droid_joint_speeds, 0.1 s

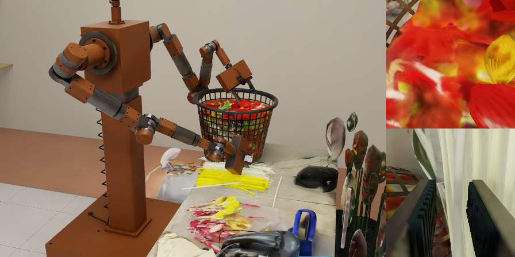R joints 137 -117 -80 -14 30 40 -4, 524 209 55, 24 74 -63, -5 -64 -77, 18. L joints -111 -70 118 -142 -13 119 0, 469 388 327, 57 -2 -82, -52 -78 -35, 88. Camera 939 -1680 927, -32 88 -34, 94 34 0

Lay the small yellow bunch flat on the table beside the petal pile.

[0.00, 0.00, 0.00, 0.00, 0.00, 0.00, 0.00, 0.77, 0.00, 0.00, 0.00, 0.00, 0.00, 0.00, 0.00, 0.00]
